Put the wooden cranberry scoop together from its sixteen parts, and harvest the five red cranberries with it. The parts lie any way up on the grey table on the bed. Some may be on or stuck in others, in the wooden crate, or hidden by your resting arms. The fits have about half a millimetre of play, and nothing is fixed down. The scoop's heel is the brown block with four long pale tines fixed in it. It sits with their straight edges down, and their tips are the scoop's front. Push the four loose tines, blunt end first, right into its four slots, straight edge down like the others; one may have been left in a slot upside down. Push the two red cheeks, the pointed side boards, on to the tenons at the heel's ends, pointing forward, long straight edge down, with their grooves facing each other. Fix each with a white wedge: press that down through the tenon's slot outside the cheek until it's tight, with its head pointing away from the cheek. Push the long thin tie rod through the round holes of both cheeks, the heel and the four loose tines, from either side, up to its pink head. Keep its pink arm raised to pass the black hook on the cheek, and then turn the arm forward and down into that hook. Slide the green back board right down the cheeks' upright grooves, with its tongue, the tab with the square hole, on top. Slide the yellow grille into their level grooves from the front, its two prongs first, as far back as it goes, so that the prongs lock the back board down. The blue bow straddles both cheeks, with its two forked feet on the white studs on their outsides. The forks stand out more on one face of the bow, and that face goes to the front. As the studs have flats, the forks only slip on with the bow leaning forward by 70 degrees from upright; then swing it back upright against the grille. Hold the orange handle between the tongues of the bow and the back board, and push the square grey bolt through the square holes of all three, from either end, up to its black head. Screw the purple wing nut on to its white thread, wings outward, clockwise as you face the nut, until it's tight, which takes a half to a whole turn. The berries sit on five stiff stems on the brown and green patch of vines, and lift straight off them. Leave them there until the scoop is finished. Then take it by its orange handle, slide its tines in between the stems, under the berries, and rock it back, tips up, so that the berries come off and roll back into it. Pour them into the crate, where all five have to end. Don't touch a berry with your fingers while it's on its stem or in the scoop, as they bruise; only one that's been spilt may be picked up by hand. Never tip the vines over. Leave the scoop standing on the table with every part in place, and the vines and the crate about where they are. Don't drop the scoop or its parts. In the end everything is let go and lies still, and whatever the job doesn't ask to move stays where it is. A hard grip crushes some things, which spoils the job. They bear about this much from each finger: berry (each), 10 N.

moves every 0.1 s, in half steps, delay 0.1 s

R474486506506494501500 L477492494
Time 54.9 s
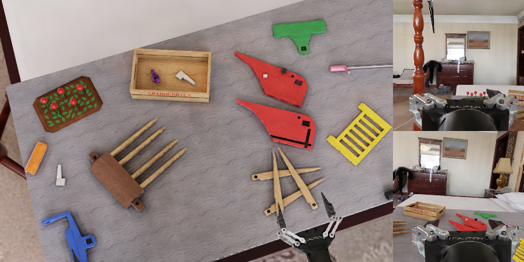C570 R565796319479511597597489523102e604776160 L425798286468495595595500532101e468783130

R447472514509488504500 L451484490496500499500
R434466517511484507500e560526550 L441480488493500502500e426468484
R456476512507490504500e569510546 L463482493e433470486
R451482507508488502500 L465490491
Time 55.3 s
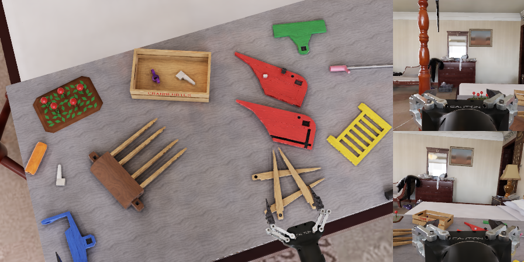C570 R556791322471505596595490529102e609780165 L416795284468497595595501532101e461780128

R438476508512484503500 L448492485
R430472510514484503500 L435494480
R453482507508490502500e523524539 L454498487
R453480505508488502500e525522541 L454494485
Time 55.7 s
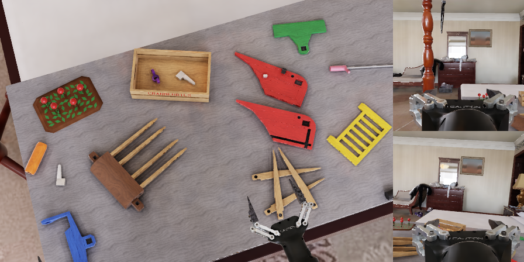C570 R544787323462497593592490537102e613786173 L406793282469497595595501531101e455776127

R439474504512484503500 L447488481
R431470504514484503500 L436488476
R454480503510488502500 L457492483
R452478501510488502500 L459498482502498500500
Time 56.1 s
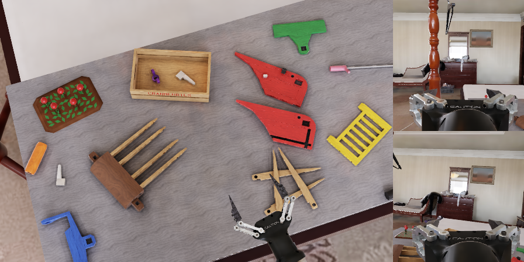C570 R533781324453489588588488546102e615791181 L396791278469497595595501531101e452774126

R441474498512486501500 L455500481
R431468496514484501500 L444504476502498500500
R453480499508488500500 L463502483
R454480495508488500500 L482504491
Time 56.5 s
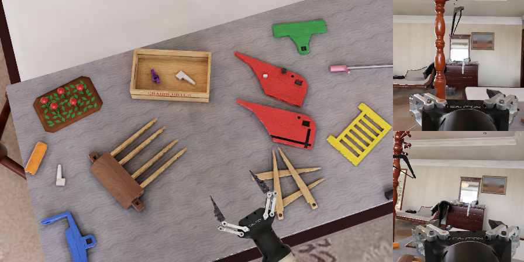C570 R521777324445483582584485553102e614797188 L388790274468495595595500532101e450773126

R442474492513486499500 L496502499
R433470490515484499500
R454480493510488500500
R455480491511488498500
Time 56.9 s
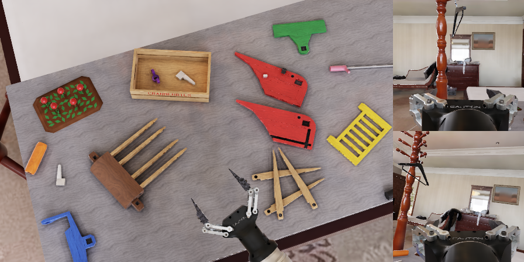C570 R510772322438476575578481559102e613802195 L388790274468495595595500532101e450773126

R442476486513484497500
R434470482515482497500
R456480487511488498500
R456480485511488498500
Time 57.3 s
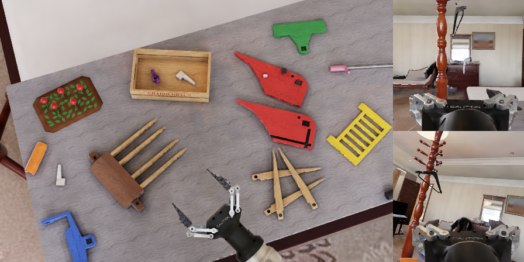C570 R499767319430472566571474565102e611806203 L387791274468495595595500532101e450773126

R444478478515486497500
R436474474517484498500
R455482483509488498500
R457482481511488497500
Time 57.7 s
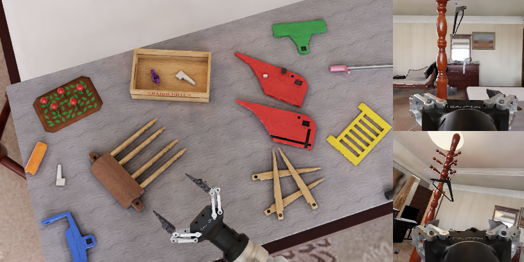C570 R488763315423468556564466569102e608810211 L387791274468495595595500532101e450773126

R445480472515484496500
R438478468517482496500
R460484480511490497500
R460488478511490497500
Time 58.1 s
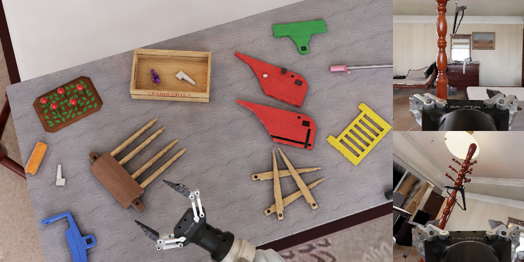C570 R478759309417465544556457571102e606812219 L387791274468495595595500532101e450773126

R446488466516484494500
R443484463518482494500
R444486460520482493500
R443492457520482493500
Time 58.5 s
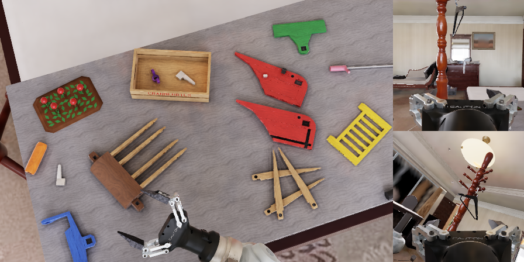C570 R467757302411465529545446571102e603814227 L387791274468495595595500532101e450773126

R449492463518484494500
R450496459520484493500
R447500454523482489500
R456502462516486492500
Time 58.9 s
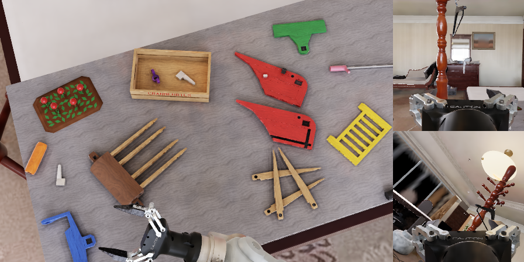C570 R456757293406468513532433567102e599815237 L387791274468495595595500532101e450773126

R458504463519486490500
R452512451524482487500e487492563
R465506467518488492500e491492553
R469514468519488490500
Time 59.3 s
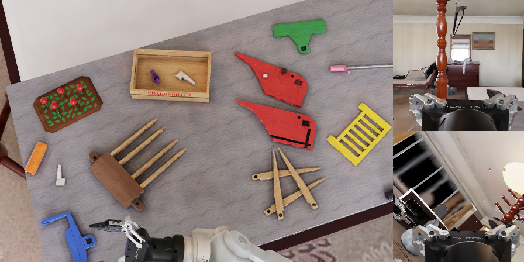C570 R448758285404473499521423560102e595814247 L387791274468495595595500532101e450773126

R469520466519488488500
R472518471517490490500
R482510481510492494500
R485508484509494496481
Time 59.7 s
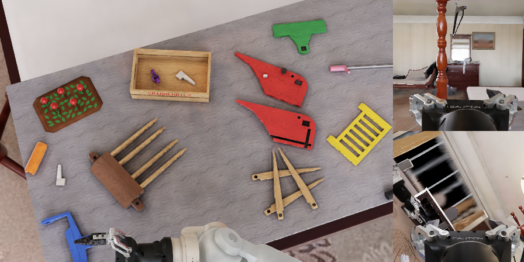C570 R443761279402481490511415552102e594813254 L387791274468495595595500532101e450773126

R487512485511494497481
R487512485510494494486e501490529
R490510491507496496500e501488529
R492510492507496496500
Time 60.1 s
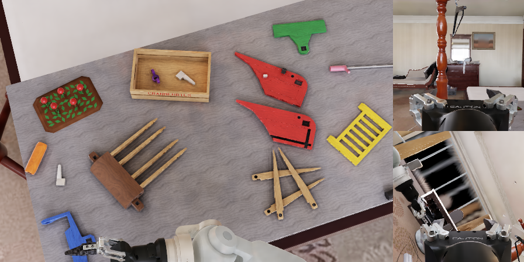C570 R440763276402485485507412547083e593812258 L387791274468495595595500532101e450773126

R492512490507496496500
R492510490507496496500
R492510490505496495500
R495504495
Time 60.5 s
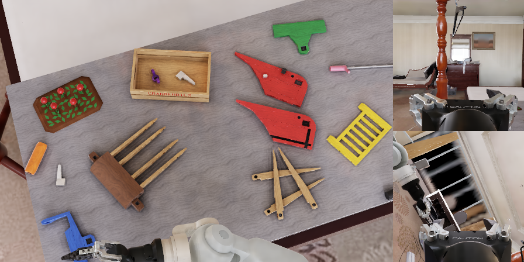C570 R439766274402489482502410543083e592811261 L387791274468495595595500532101e450773126

hold
hold
hold
R487522486514494493500
R476544473527486484500
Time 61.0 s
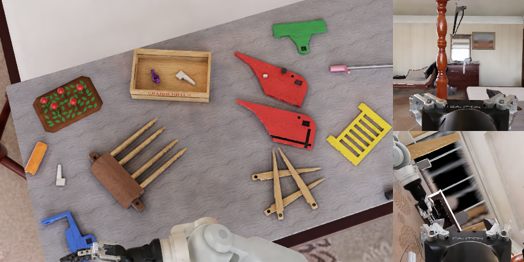C570 R437768273402492479499408539083e591810264 L387791274468495595595500532101e450773126

R476552473529484480500
R479552478531486483500
R483558486531488481500
R486560490529488480500
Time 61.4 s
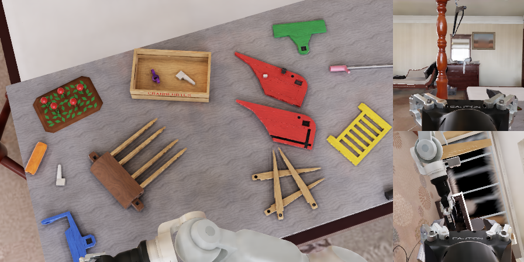C570 R433780268405512470482403516083e588806273 L387791274468495595595500532101e450773126

R492560500529488480500
R494564507530488478500e488466551
R500564518532490479500e490464551
R504564526532492479500
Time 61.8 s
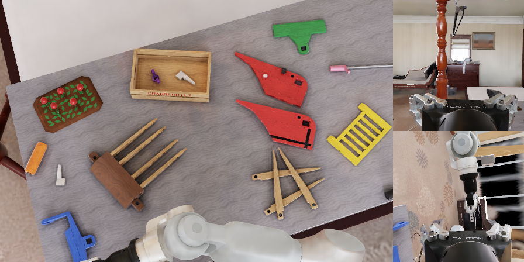C570 R432793269412533467468406492083e584800281 L387791274468495595595500532101e450773126

R508564533532494479500
R511562538531494481500
R507536522517496488500
R509534529517496488500
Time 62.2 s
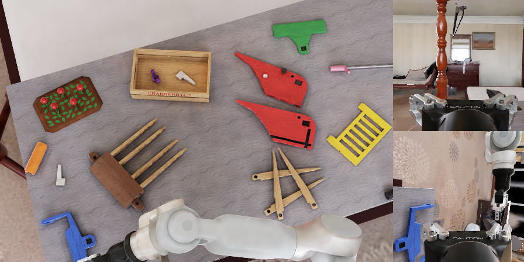C570 R433805275418550472456414473083e583794289 L387791274468495595595500532101e450773126

R515544541525494483500e497462536
R510534535517498488500e500462535
R515532541520498486500
R521542550525498483500
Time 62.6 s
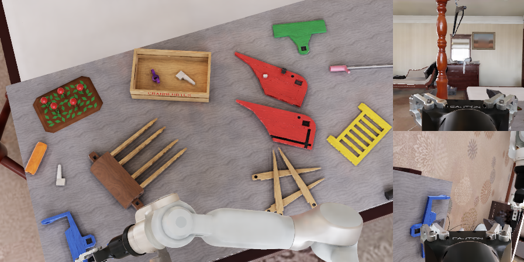C570 R436813282425562478449424460083e582788294 L387791274468495595595500532101e450773126

R516530545520498486500
R520530546518498486500
R523530559522500485500e503458530
R520526554522500487500e503456530
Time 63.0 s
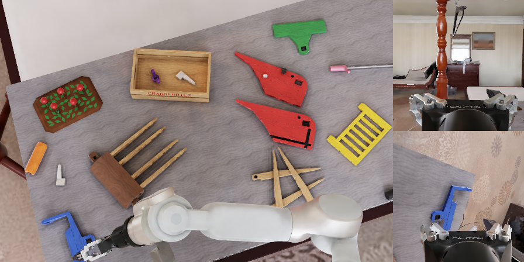C570 R440819292432573487442437448083e581783298 L387791274468495595595500532101e450773126

R523522559522500487500
R526524562522500485500
R526522564520500486500
R526516562520500486500e502454525
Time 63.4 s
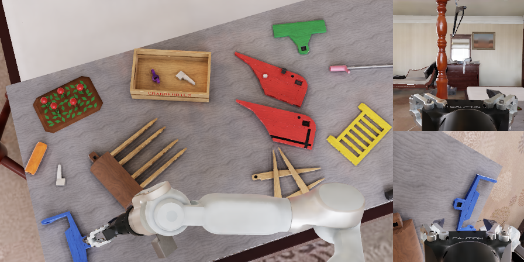C570 R444824304440580499437452439083e581775303 L387791274468495595595500532101e450773126

R528514569522502485500e502446527
R529510573522502485500
R530510569520502486500
R528508562519502488500
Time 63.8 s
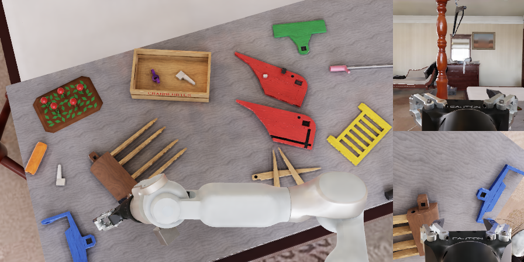C570 R450827317448585512432468433083e581767307 L387791274468495595595500532101e450773126

R523504551515502489500e502456517
R517504539510500492500e500452518
R515500539510500494500
R515504530510502494500
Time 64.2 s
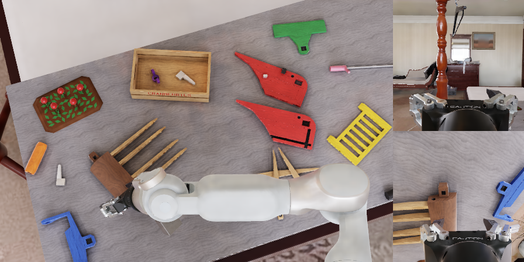C570 R453827326454586520431479431083e581761310 L387791274468495595595500532101e450773126

R511504523507502496500
R508502516e500470510
R506500516503500497500e500464510
R510500519505500495500
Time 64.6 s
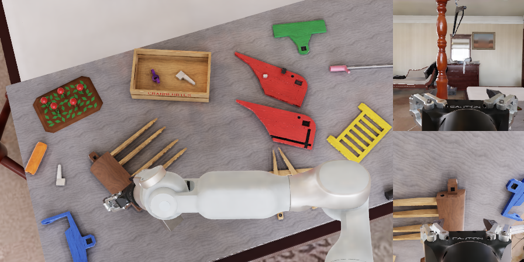C570 R455828330456587524430483431083e581758311 L387791274468495595595500532101e450773126

R507502514505500497500
R505502512
R504502509502500499500e499476506
R503500505e499476506
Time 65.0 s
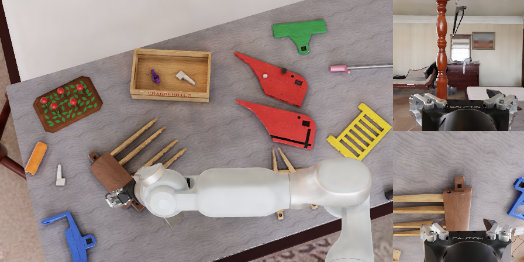C570 R456828332457587526429486431083e580755311 L387791274468495595595500532101e450773126

hold
hold
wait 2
R489524510
R483546520
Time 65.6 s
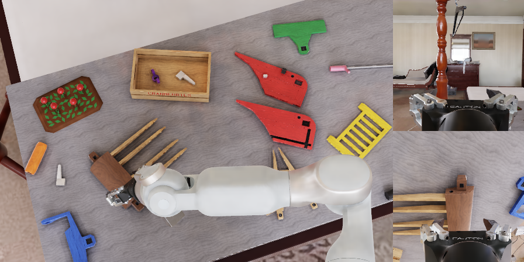C570 R455829334457586526430486430083e579754312 L387791274468495595595500532101e450773126

R486554523
R487548521
R488536516
R492526508e483496502
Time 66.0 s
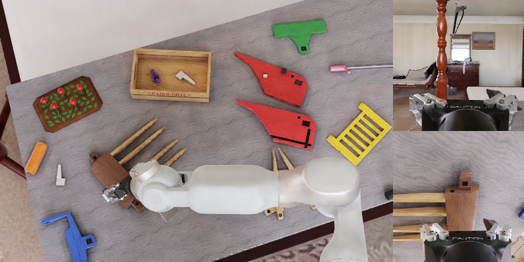C570 R452838337457587526429486430083e575756312 L387791274468495595595500532101e450773126

R497514505500502500460e491490504
R499504504500502500460
R500500500500500500460
R500500500500500500460
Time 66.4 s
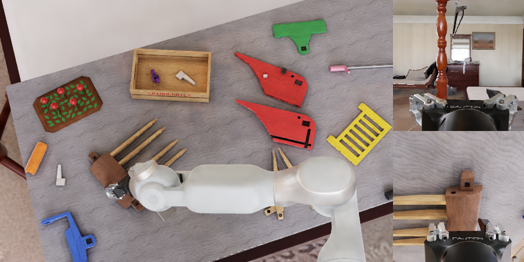C570 R451840338458587527429486431061e574756312 L387791274468495595595500532101e450773126

R500500500500500500460
R500500500500500500460
R500488500
R500474500
